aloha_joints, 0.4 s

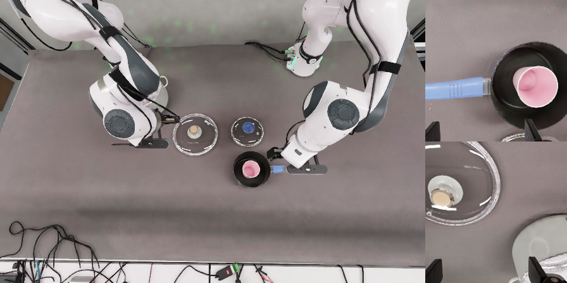R joints 12 24 20 -91 7 90 33, 444 -196 242, -48 1 -88, -1 -100 0, 87. L joints -11 21 -11 -101 1 125 -23, 610 272 209, 2 -9 -100, 1 -100 9, 85. Camera 801 34 935, -35 -4 -94, 0 100 -4
[-0.197, 0.368, -0.191, -1.767, 0.010, 2.189, -0.398, 0.96, 0.215, 0.425, 0.356, -1.595, 0.120, 1.574, 0.575, 0.98]

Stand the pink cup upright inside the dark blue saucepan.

[-0.168, 0.287, -0.206, -1.849, -0.042, 2.172, -0.346, 1.00, 0.215, 0.425, 0.356, -1.595, 0.120, 1.574, 0.575, 0.98]
